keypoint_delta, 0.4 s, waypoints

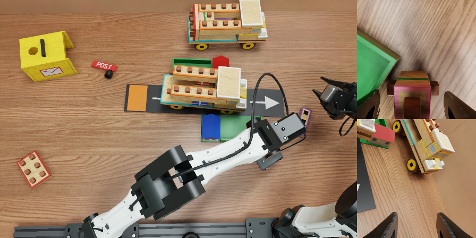R 392 732 361, -55 37 75, 35 -70 61, 37. L 244 856 214, 23 96 14, 52 0 -85, 61. Camera 908, 1 94 34, 100 -1 0

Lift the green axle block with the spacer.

R500500500498503497502497503 L499506499495502502500501494
